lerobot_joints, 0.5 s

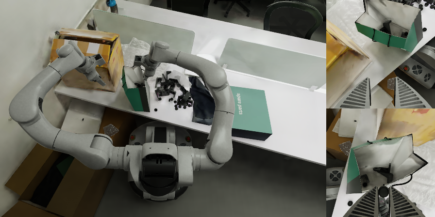R joints 27 -11 -101 -79 63 -62 38, 580 109 274, 24 27 -93, 97 -10 22, 20. L joints -70 68 144 -109 -49 61 -59, 502 357 318, 24 -13 -96, -80 -59 -12, 47. Camera -199 -8 1294, 47 0 -88, 2 -100 2
{"right_j1.pos": 27.4, "right_j2.pos": -11.3, "right_j3.pos": -100.7, "right_j4.pos": -79.2, "right_j5.pos": 63.4, "right_j6.pos": -61.7, "right_j7.pos": 38.4, "right_grip.pos": 17, "left_j1.pos": -69.8, "left_j2.pos": 68.5, "left_j3.pos": 143.9, "left_j4.pos": -108.6, "left_j5.pos": -48.6, "left_j6.pos": 61.5, "left_j7.pos": -58.8, "left_grip.pos": 39}

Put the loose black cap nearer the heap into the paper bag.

{"right_j1.pos": 18.4, "right_j2.pos": 1.9, "right_j3.pos": -93.0, "right_j4.pos": -65.2, "right_j5.pos": 69.3, "right_j6.pos": -68.8, "right_j7.pos": 21.2, "right_grip.pos": 0, "left_j1.pos": -69.8, "left_j2.pos": 68.5, "left_j3.pos": 143.9, "left_j4.pos": -108.6, "left_j5.pos": -48.6, "left_j6.pos": 61.5, "left_j7.pos": -58.8, "left_grip.pos": 40}
